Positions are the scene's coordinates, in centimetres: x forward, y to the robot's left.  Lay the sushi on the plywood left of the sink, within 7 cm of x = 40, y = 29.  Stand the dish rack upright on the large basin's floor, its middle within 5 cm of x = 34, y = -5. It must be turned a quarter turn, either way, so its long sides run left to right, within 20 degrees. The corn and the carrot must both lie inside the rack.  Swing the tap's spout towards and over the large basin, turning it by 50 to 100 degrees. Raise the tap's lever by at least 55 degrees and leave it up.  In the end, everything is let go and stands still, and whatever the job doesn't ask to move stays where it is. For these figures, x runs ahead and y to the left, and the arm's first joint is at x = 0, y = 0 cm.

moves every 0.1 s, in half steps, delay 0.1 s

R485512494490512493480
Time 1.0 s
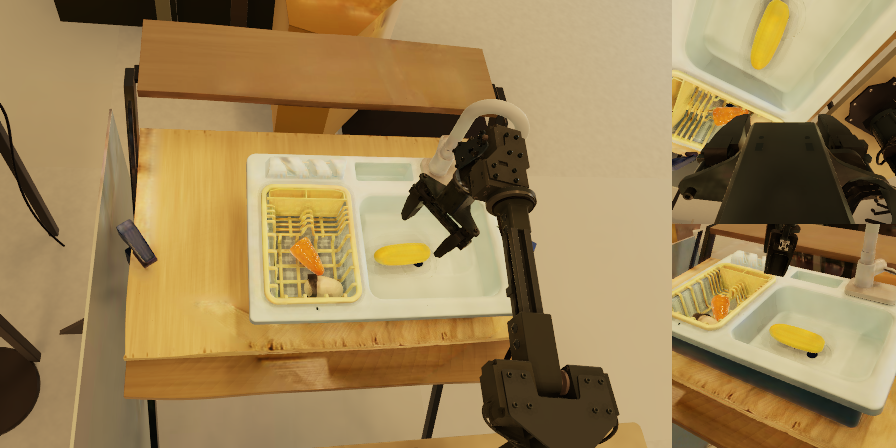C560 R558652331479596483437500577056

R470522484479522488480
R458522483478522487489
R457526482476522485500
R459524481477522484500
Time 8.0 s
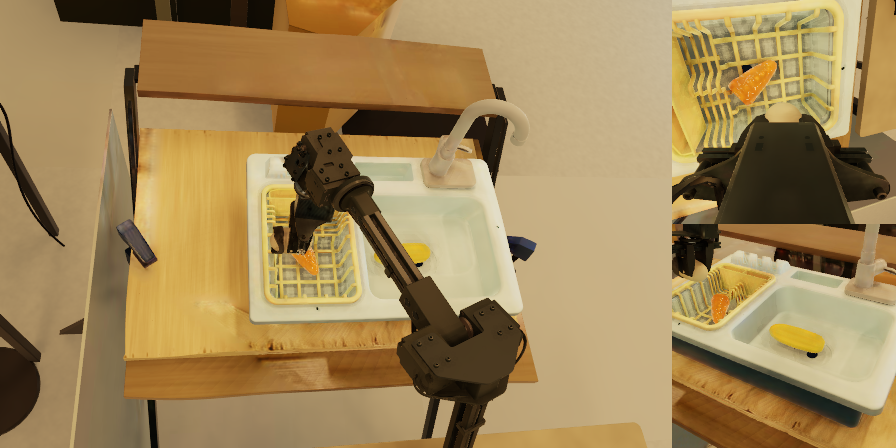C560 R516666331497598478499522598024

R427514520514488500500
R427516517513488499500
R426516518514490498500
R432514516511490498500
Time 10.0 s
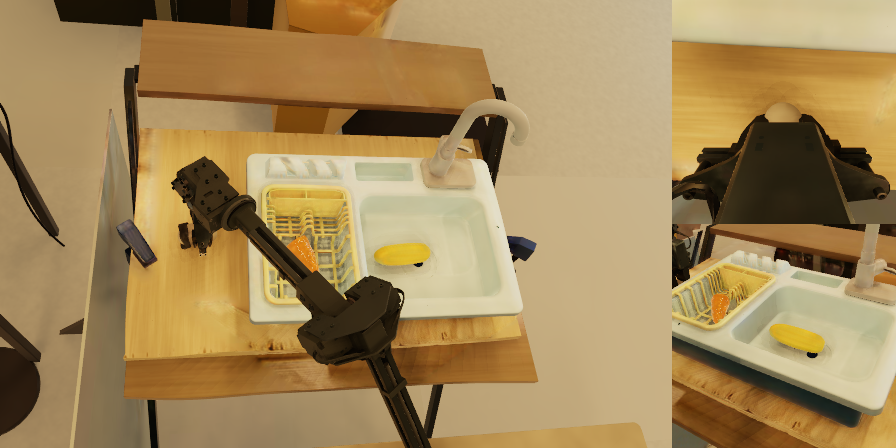C560 R486690341498600502485497599024

R501528498
R502522497497500498522
R502518497497500498522
R501514498498500499514
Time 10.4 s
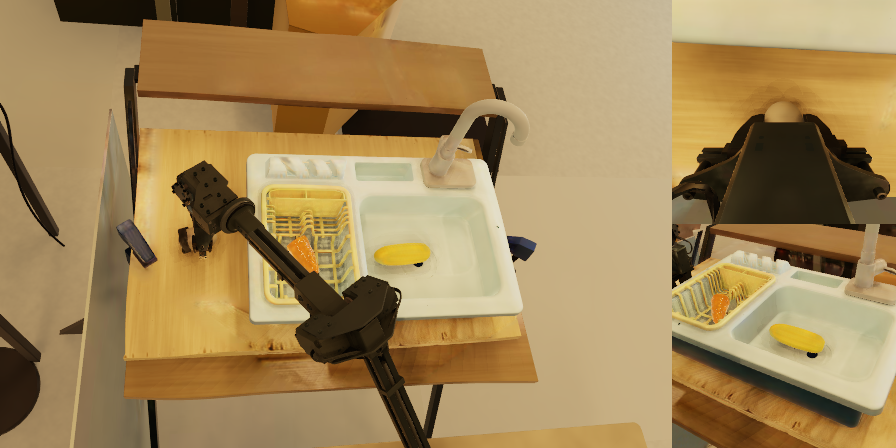C560 R486692341498600502485498599038

R501514498
R501514498
R501514498
R502512497
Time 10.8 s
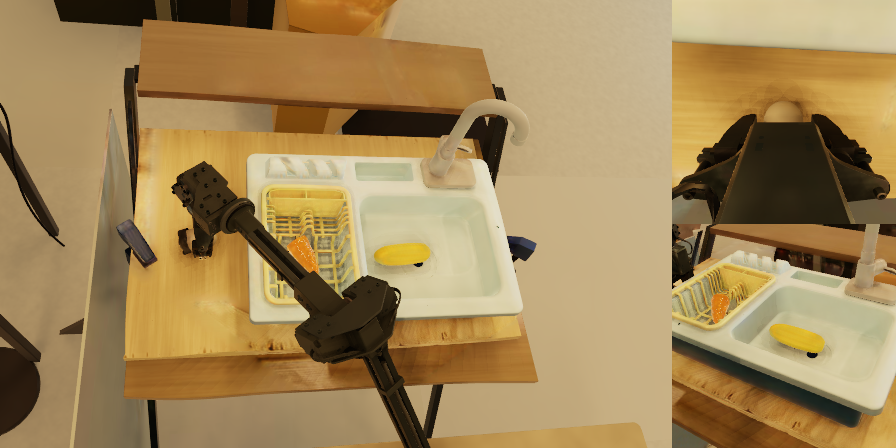C560 R485693341498600502485498599046

R501506498
hold
hold
hold
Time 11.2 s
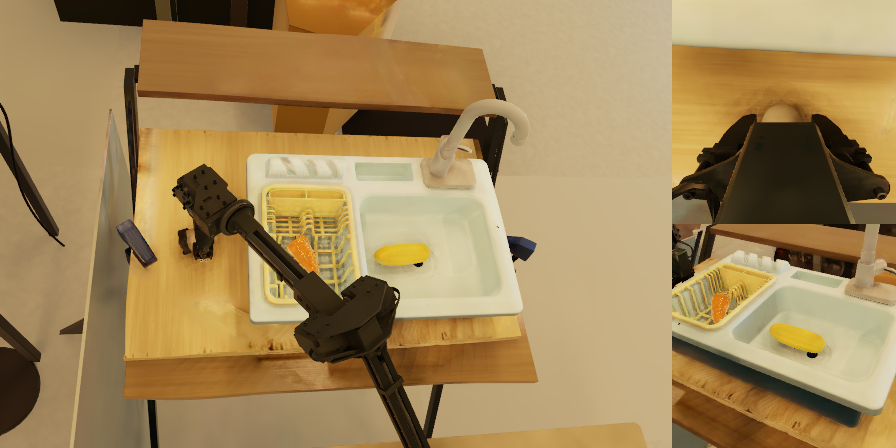C560 R486694341499600501485499599046

R499460502502496501500
R498418503503492502500
R496392502503490502500
R493378503505488503500
R523394502503490502500
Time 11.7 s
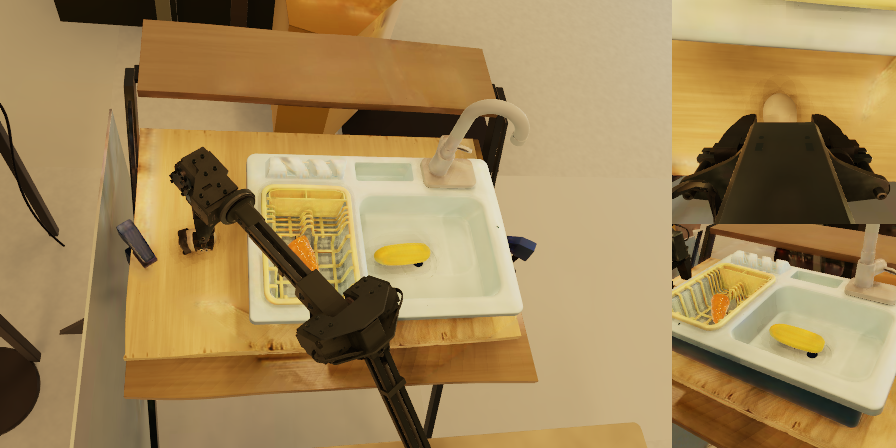C560 R486682341500600500482501598046

R553422501502492501500
R574450503
R583472505
R579482507505502503500
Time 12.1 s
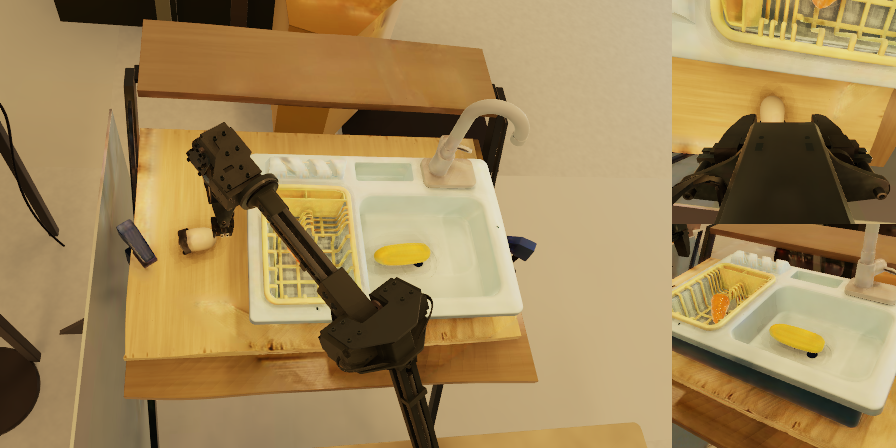C560 R494671340501600499476501597046

R578484504
R578484501
R578484501
R580486501
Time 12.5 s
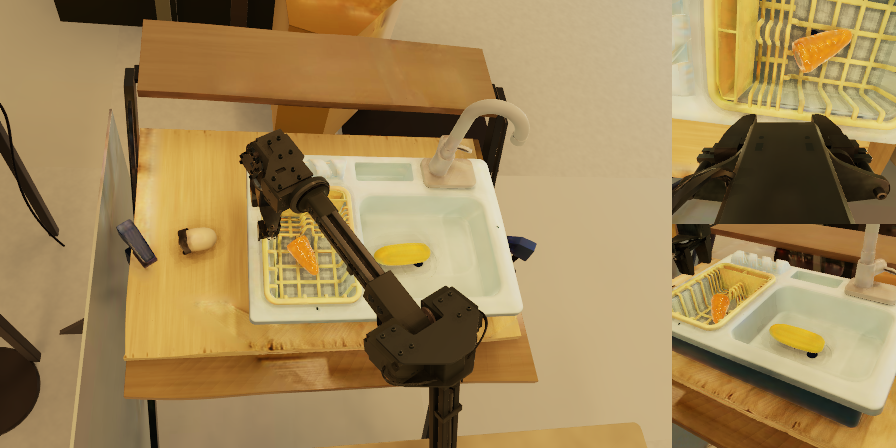C560 R509671340500600500476500597046

R580486501
R579486502
R579486502
R580488501
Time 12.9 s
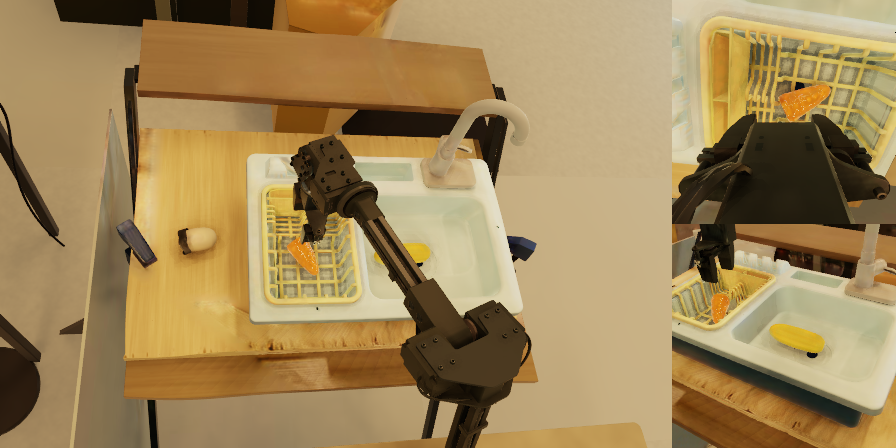C560 R523670340500600500476500597046

R578488501
R579488502
R582490499
R579490500
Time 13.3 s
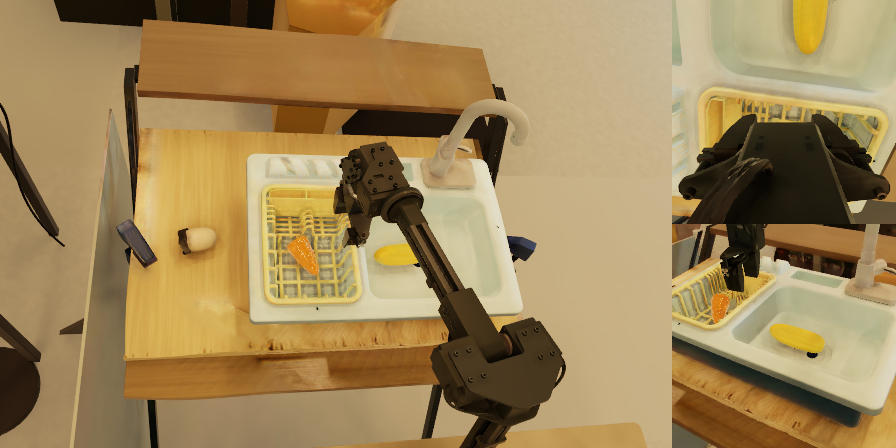C560 R537670340499600500475499597046

R579490500
R579492500
R574494499
R550492499
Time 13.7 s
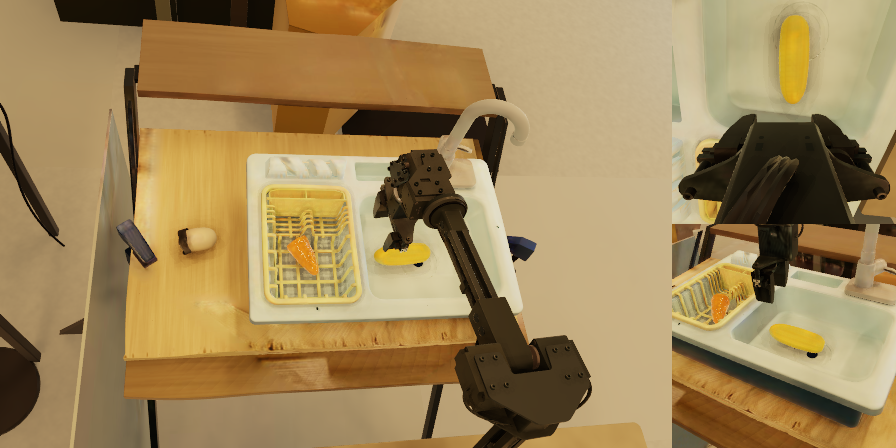C560 R552670340499600501475499597046

R531508498500502500500
R518520498
R517524497
R514520498
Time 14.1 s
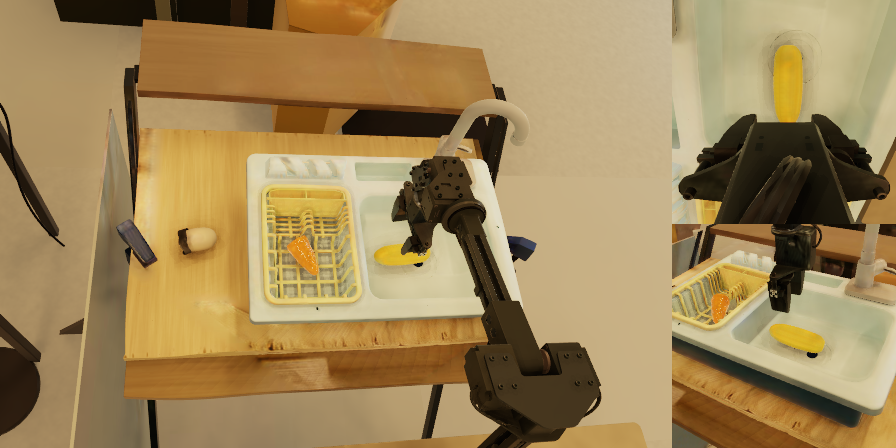C560 R557672340499600502477498597046

R513516499
R511514498497500500500
R510514497
R508516499
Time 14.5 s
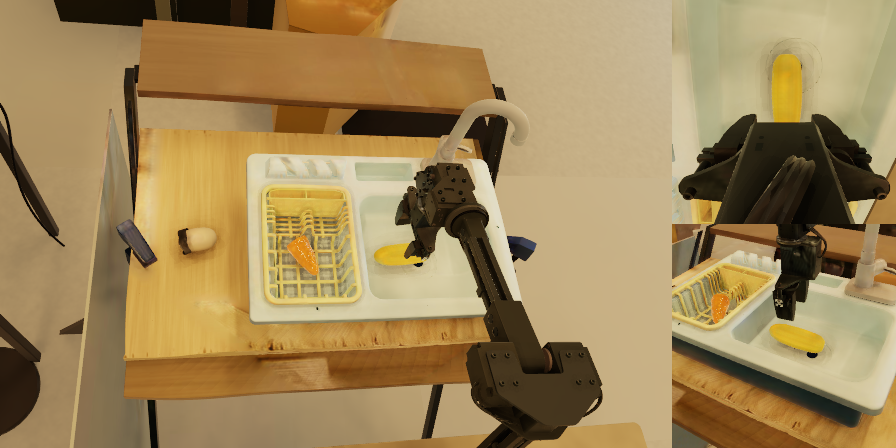C560 R559674340499600502477498597046

R508516499
R507514497
R506506499
hold
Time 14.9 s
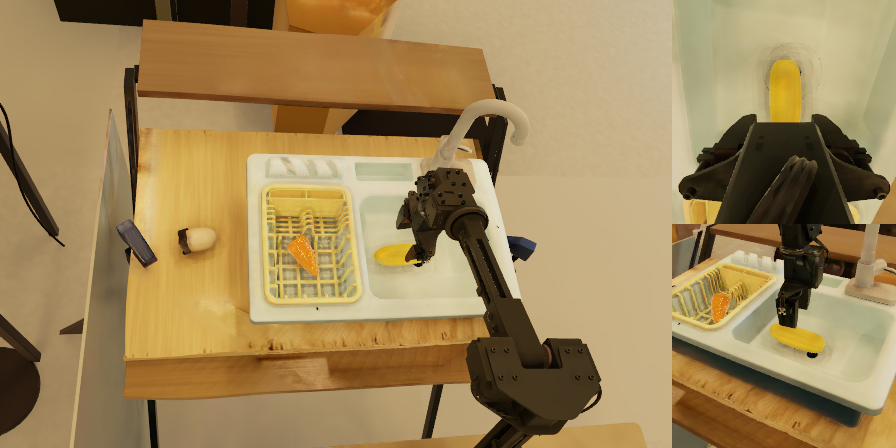C560 R560677340499600502477498597046

hold
hold
hold
hold
hold
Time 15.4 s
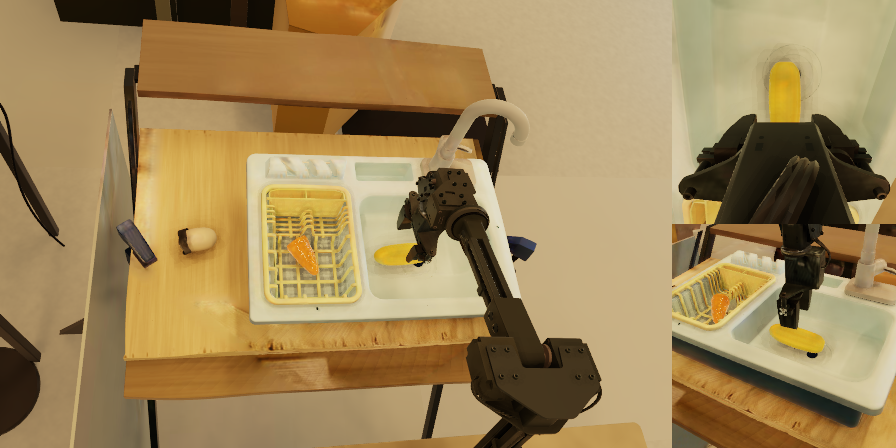C560 R561677340499600501477498597046

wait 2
R502530497500506500500
R505560496500512500500
R505564493497510500500
R502548497497506500500
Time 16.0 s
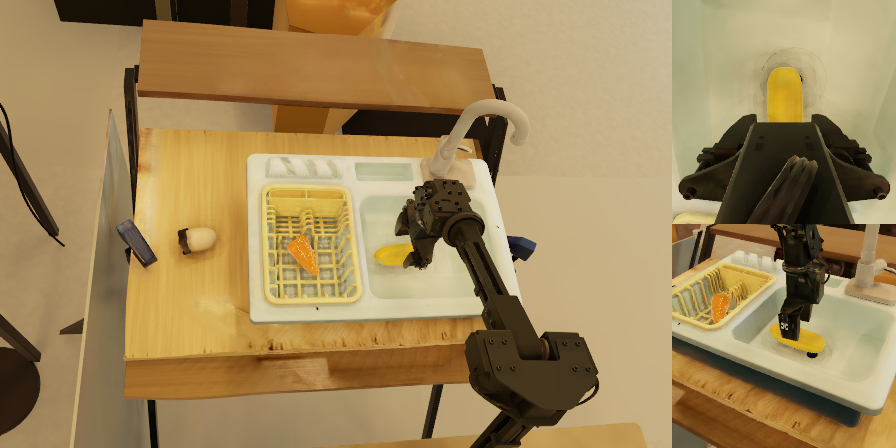C560 R561684340499600502479498598046

R501524498498504499476
R501508498498504499476
R500502500500502500487
R500500500500502500492
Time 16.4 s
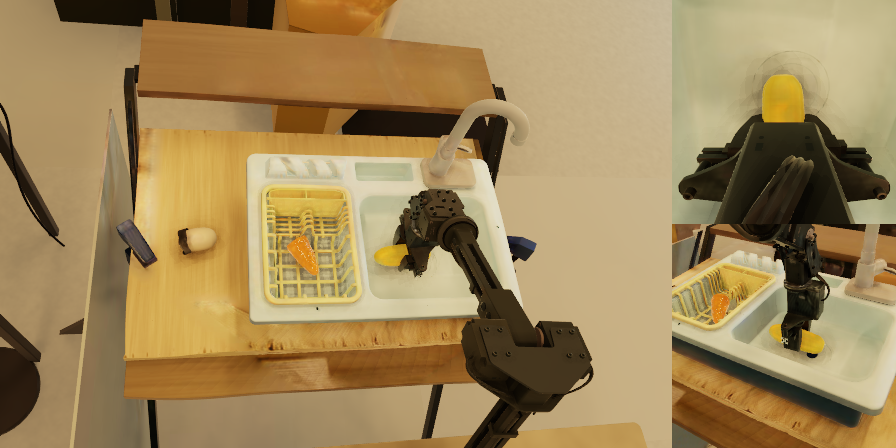C560 R561689339499600501480499598031

R500500500500502500492
R500500500500502500492
R500454503502502501490
R498408506504500501490
R485384504
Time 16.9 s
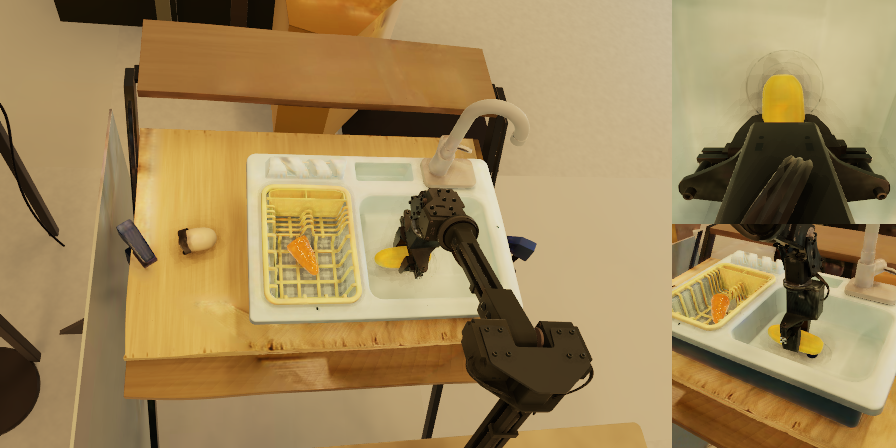C560 R561686338499600498481502598031

R472368502509498501490
R480418501507498500490
R489464502507496500490
R496488499
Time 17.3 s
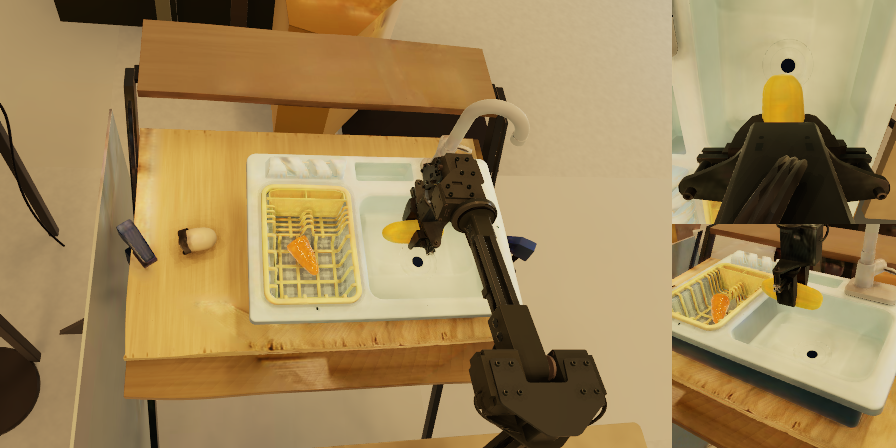C560 R559668339499600501481499598031

R497490500
R496490499
R498490499
R497492500
R497494500
hold
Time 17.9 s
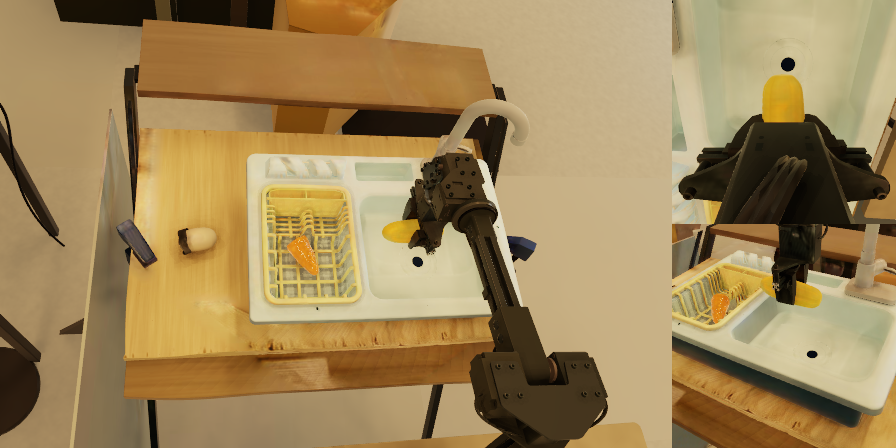C560 R559668339499600502481498598031

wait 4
R479504485494502498490
R458506473489502495490
R438506466489500495490
R431504463489500495490
